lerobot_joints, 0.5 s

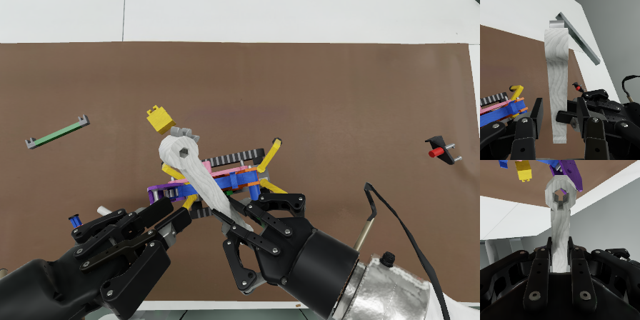R joints 4 -28 32 -131 79 150 126, 434 18 411, 43 76 -48, -73 61 31, 21. L joints -22 -38 -15 -136 -57 150 6, 434 78 461, 53 -69 -48, -27 -68 68, 39. Camera 462 0 748, 11 0 -99, 0 -100 0
{"right_j1.pos": 4.5, "right_j2.pos": -28.4, "right_j3.pos": 32.1, "right_j4.pos": -131.2, "right_j5.pos": 78.7, "right_j6.pos": 149.6, "right_j7.pos": 125.7, "right_grip.pos": 24, "left_j1.pos": -21.6, "left_j2.pos": -38.1, "left_j3.pos": -14.7, "left_j4.pos": -136.0, "left_j5.pos": -57.1, "left_j6.pos": 149.8, "left_j7.pos": 6.0, "left_grip.pos": 45}

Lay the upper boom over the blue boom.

{"right_j1.pos": 4.5, "right_j2.pos": -29.1, "right_j3.pos": 32.0, "right_j4.pos": -131.7, "right_j5.pos": 78.7, "right_j6.pos": 149.4, "right_j7.pos": 125.9, "right_grip.pos": 0, "left_j1.pos": -21.6, "left_j2.pos": -38.1, "left_j3.pos": -14.7, "left_j4.pos": -136.0, "left_j5.pos": -57.1, "left_j6.pos": 149.8, "left_j7.pos": 6.0, "left_grip.pos": 45}
